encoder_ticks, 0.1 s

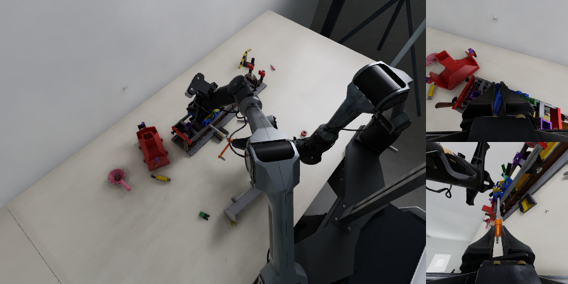R joints 63 126 -44 39 -66 59, 324 36 84, 88 42 -22, -1 -43 -90, 14. L joints -40 138 -113 49 54 -86, 515 41 116, 70 24 -68, 34 -94 3, 10. Camera 103 413 797, 34 -40 -85, -76 -65 0
2767,3481,1547,2494,1300,2720,14,1595,3622,762,2605,2665,1072,10

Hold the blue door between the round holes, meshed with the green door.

2767,3481,1547,2494,1300,2720,0,1601,3620,778,2604,2643,1049,0
